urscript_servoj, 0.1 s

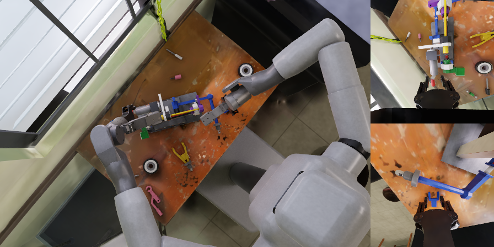R joints 85 39 -125 -105 70 55 4, 316 -164 13, 0 0 -100, 96 -27 0, 42. L joints -97 23 118 -55 -31 -16 -59, 571 102 180, 8 -37 -92, -76 57 -30, 39. Camera 368 78 1330, 3 -6 -100, -78 -62 1
servoj([1.4878, 0.6813, -2.1786, -1.8280, 1.2224, 0.9682, 0.0659]) # right
rq_move(107) # right
servoj([-1.6961, 0.4018, 2.0628, -0.9636, -0.5343, -0.2832, -1.0381]) # left
rq_move(116) # left

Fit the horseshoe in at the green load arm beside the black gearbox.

servoj([1.4858, 0.6816, -2.1838, -1.8246, 1.2187, 0.9619, 0.0658]) # right
rq_move(255) # right
rq_move(114) # left
